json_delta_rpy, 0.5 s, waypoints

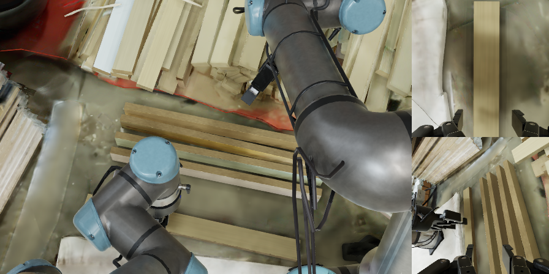R 411 -208 187, -33 67 -66, 57 -42 -71, 42. L 258 12 56, 0 1 -100, 88 -48 0, 68. Camera -106 28 1263, 39 -11 -92, -27 -96 0

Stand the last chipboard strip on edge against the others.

{"right": {"position": {"x": -0.5, "y": 0.3, "z": 0.1}, "rotation": {"roll": 0.0, "pitch": 0.1, "yaw": 0.0}}, "left": {"position": {"x": -5.3, "y": -10.5, "z": -43.2}, "rotation": {"roll": -0.1, "pitch": -0.1, "yaw": -0.1}, "grip": 0.73}}
